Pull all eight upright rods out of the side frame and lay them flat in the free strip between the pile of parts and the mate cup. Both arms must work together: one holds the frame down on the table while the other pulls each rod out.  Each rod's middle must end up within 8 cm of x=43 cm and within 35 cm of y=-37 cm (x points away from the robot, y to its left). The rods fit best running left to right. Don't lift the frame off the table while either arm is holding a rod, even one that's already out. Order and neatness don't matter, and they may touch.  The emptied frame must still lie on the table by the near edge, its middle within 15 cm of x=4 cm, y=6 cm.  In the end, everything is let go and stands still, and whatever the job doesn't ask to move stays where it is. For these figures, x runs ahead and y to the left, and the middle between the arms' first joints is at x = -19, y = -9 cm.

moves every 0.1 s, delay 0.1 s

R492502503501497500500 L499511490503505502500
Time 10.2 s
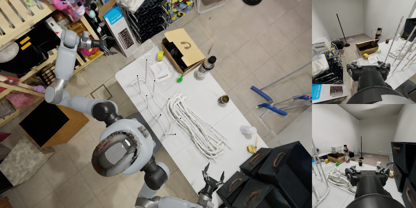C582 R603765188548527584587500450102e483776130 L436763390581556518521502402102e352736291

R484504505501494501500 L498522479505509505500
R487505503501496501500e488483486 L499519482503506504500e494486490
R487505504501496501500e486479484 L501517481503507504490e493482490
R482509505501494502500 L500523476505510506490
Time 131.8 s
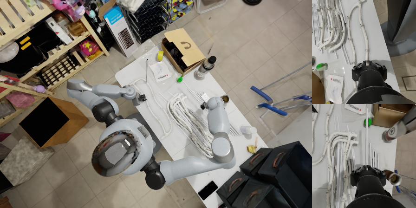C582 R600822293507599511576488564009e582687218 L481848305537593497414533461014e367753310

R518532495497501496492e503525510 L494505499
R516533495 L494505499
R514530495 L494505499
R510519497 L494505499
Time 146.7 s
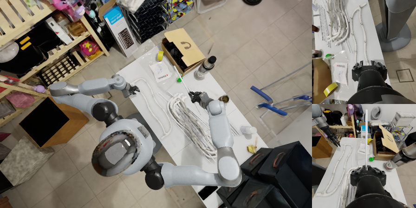C582 R565787311468582546578496562010e584679199 L465827318535594496414531460039e354735298

R528520488492500491492 L501499499
R525520490492501492492
R524522489492500492492
R526524488492500492492
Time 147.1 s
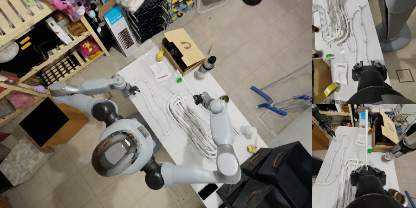C582 R576796306478590537578494562010e583679204 L465827317536593496414531461039e354735298

R525523488492501492492
R523524489492501492492
R523526490492500492492
R522526490492500492492
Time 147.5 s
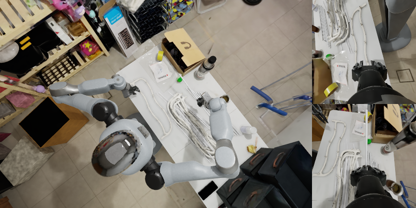C582 R585806301489596526578492562010e582680210 L465827317536593496414531461039e354735298

R521526490492500492492
R521528490492500491492e499513517
R520528490492500492492e500515517
R516529492494500494492
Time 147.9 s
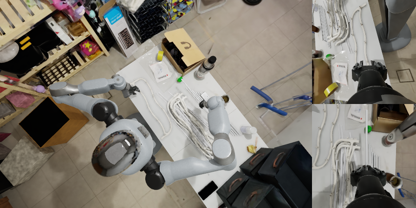C582 R594817296500599514577491563010e581685218 L465827317536593496414531461039e354735298

R517530492494500493492
R517530490494500493492
R514530492496500496492
R513531493
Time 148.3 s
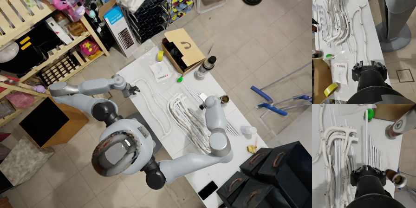C582 R600829292508599507576489564010e581692223 L465827317536593496414531461039e354735298

R512530493
R508519496e506518497
R506516497e505516495
R504515499
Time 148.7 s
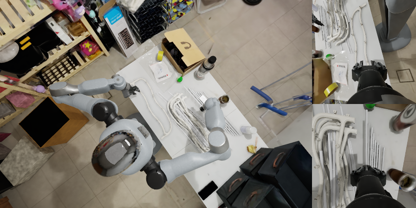C582 R603838290509599506576490564010e583699224 L465827317536593496414531461039e354735298

R503515499
R504512499
R504510499
R503508499
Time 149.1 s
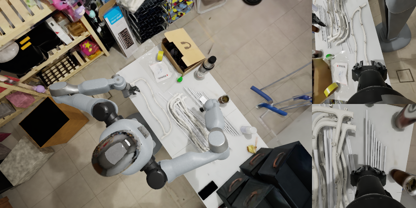C582 R604843289508599506576490564010e583703224 L465827317536593496414531461039e354735298

R503506500
R503506500
R502506500
R502505500
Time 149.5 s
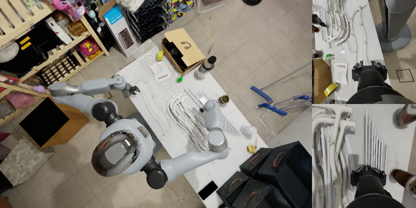C582 R605846288508599506577490563010e583705224 L465827317536593496414531461039e354735298

R502505501
R502503501e502505497
R501501501501500500514e502504497
R499500502501500501510
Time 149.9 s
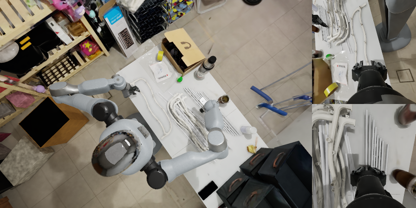C582 R606847288508599506577490563011e584707224 L465827317536593496414531461039e354735298

R500500502500500500507
hold
hold
hold
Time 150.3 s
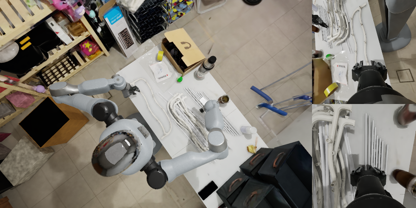C582 R605847288508599507577490563019e584705223 L465827317536593496414531461039e354735298

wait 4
R499487499
R498475498
R498458498501500500508
R496448498501500500508
R495441499501499500512
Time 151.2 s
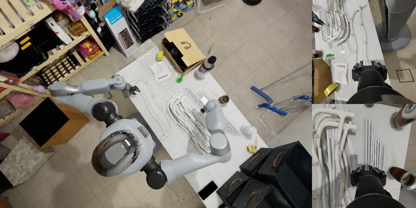C582 R605833287508599506577490563024e584696219 L465827317536593496414531461039e354735298

R494440499501499500508
R495442498501500500509
R495445498501500500506
R497468499
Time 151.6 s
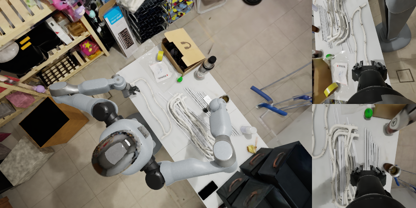C582 R603810285508599506577490563035e582682213 L465827317536593496414531461039e354735298

R498489501
R498500499
hold
hold
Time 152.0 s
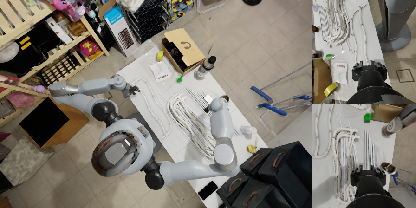C582 R602808285508599507576489564036e581678211 L465827317536593496414531461039e354735298

hold
hold
hold
hold
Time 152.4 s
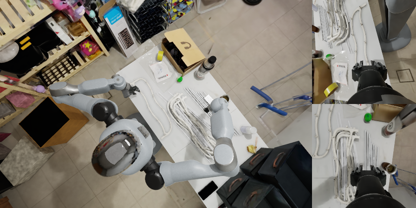C582 R602808285508599507577489563036e581678211 L465827317536593496414531461039e354735298

hold
hold
hold
hold
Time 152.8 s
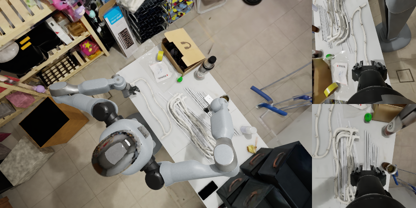C582 R602808285508599507577489563036e581678211 L465827317536593496414531461039e354735298

hold
hold
hold
hold
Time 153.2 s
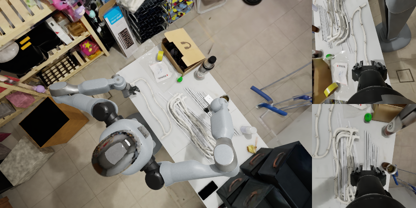C582 R602807285508599507577489563036e581678211 L465827317536593496414531461039e354735298

done
